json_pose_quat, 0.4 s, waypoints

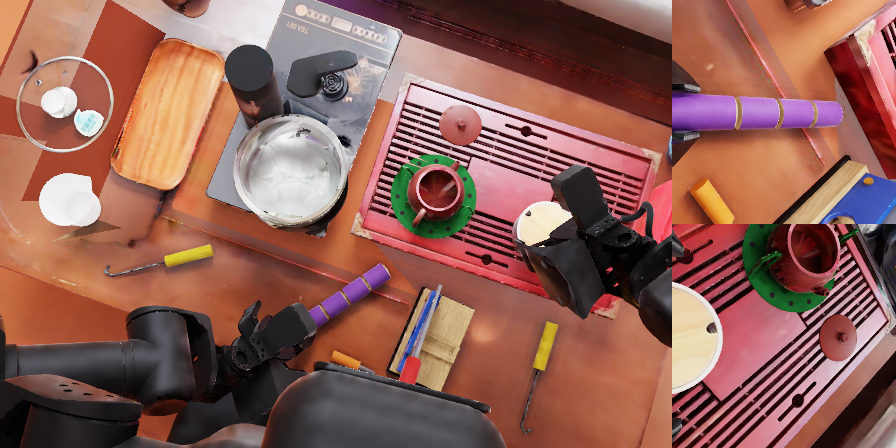R 397 -228 126, 35 35 -87, 71 -71 0, 104. L 170 99 19, 41 -40 -82, -70 -72 0, 29. Camera 156 37 1252, 15 3 -99, 21 -98 0
{"right": {"position": [0.397, -0.228, 0.126], "rotation": [0.097, -0.893, -0.370, -0.238], "gripper": 0.104}, "left": {"position": [0.170, 0.099, 0.019], "rotation": [0.112, 0.883, -0.360, 0.279], "gripper": 0.029}}

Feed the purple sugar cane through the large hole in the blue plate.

{"right": {"gripper": 0.103}, "left": {"position": [0.173, 0.099, 0.040], "rotation": [0.115, 0.872, -0.384, 0.280], "gripper": 0.000}}
